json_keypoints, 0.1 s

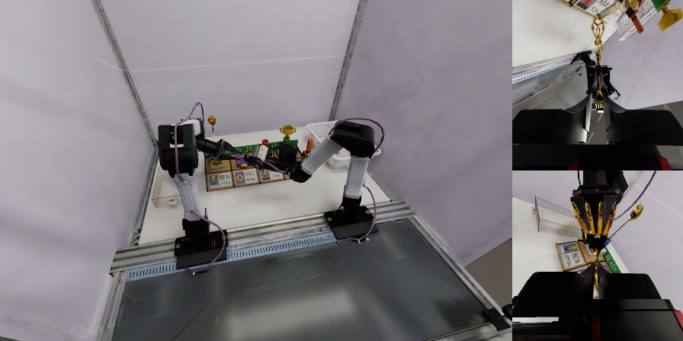R 268 84 176, 49 87 4, 69 -42 59, 5. L 261 123 209, -9 -87 -49, 69 -41 60, 22. Camera -432 176 756, 72 -14 -68, -19 -98 0
{"right": {"points": [209.0, -20.7, 170.6, 259.5, 88.8, 168.4, 276.9, 78.2, 183.2]}, "left": {"points": [271.2, 226.6, 268.1, 275.4, 114.0, 221.9, 246.4, 131.2, 196.5]}}

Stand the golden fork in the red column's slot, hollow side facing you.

{"right": {"points": [208.3, -23.5, 170.0, 262.8, 83.8, 168.2, 276.7, 75.1, 179.6]}, "left": {"points": [275.0, 241.3, 276.9, 283.2, 130.2, 227.7, 261.0, 149.9, 197.6]}}
